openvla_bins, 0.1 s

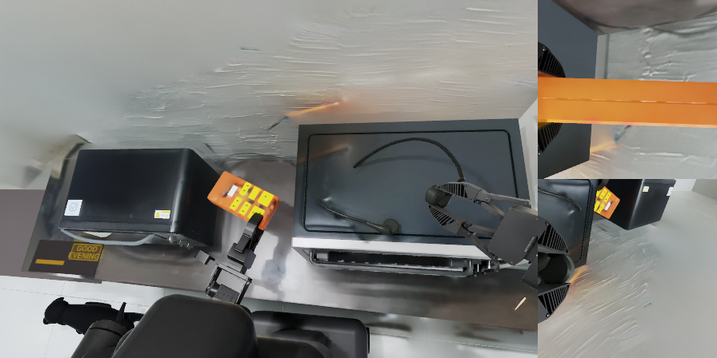R 291 32 614, -68 -42 60, 28 -91 -32, 29. L -26 118 1058, 43 -85 30, -18 -40 -90, 40. Camera 1215, -22 -32 -92

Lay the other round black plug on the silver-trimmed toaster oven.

139 134 141 127 130 129 0 133 133 145 124 126 132 0
